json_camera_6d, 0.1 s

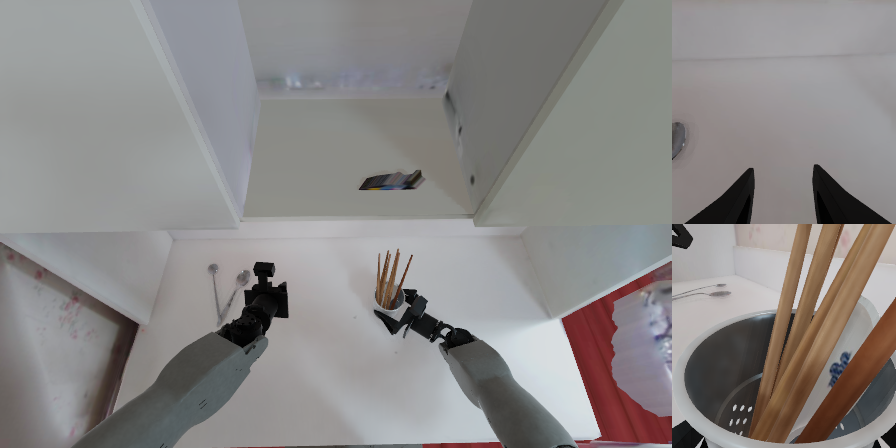R 137 214 918, -82 -43 38, 57 -69 45, 76. L -151 160 856, 13 -31 94, 99 5 -12, 36. Base. Camera 943, 0 -54 -84
{"right": {"position": [0.137, 0.214, 0.918], "rotation": [-0.069, -0.586, -0.808, 0.572, -0.686, 0.449], "gripper": 0.076}, "left": {"position": [-0.151, 0.160, 0.856], "rotation": [0.007, -0.950, -0.313, 0.992, 0.046, -0.119], "gripper": 0.036}, "base": [0.000, 0.000, 0.000]}

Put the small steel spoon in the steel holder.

{"right": {"position": [0.137, 0.214, 0.918], "rotation": [-0.069, -0.586, -0.808, 0.572, -0.686, 0.449], "gripper": 0.063}, "left": {"position": [-0.204, 0.149, 0.873], "rotation": [-0.021, -0.982, -0.186, 0.998, -0.011, -0.057], "gripper": 0.037}, "base": [0.000, 0.000, 0.000]}
